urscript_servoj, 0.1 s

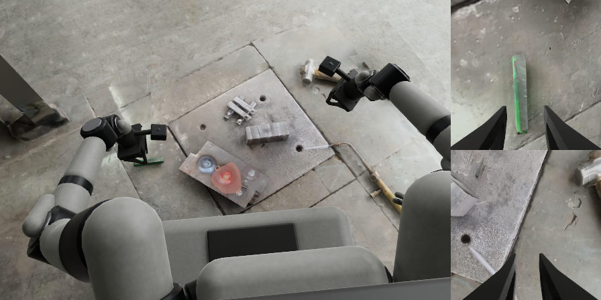R joints -28 47 -37 -82 16 37 -39, 504 -284 136, 26 28 -92, 73 -68 0, 21. L joints -15 38 -25 -75 -30 5 -77, 415 272 45, -20 -24 -95, -98 -2 21, 34. Camera 28 69 985, 38 -4 -92, -10 -100 0
servoj([-0.4947, 0.8192, -0.6482, -1.4378, 0.2777, 0.6514, -0.6867]) # right
rq_move(196) # right
servoj([-0.2649, 0.6715, -0.4334, -1.3043, -0.5286, 0.0834, -1.3481]) # left
rq_move(158) # left

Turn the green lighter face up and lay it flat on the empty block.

rq_move(192) # right
servoj([-0.2472, 0.6839, -0.4337, -1.3222, -0.5243, 0.0873, -1.2998]) # left
rq_move(169) # left
